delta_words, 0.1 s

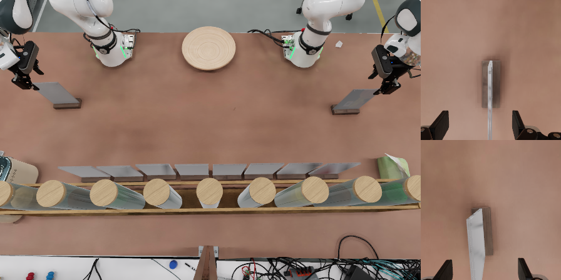R -722 811 568, 3 100 0, 1 0 -100, 75. L 677 808 544, -3 100 0, -3 0 100, 74. Camera 1046, 0 94 35, 100 0 0

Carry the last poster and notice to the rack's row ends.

R left 11 up 2 away 16 tipleft 2 open 1 L right 13 away 11 cw 1 tipright 2 close 1
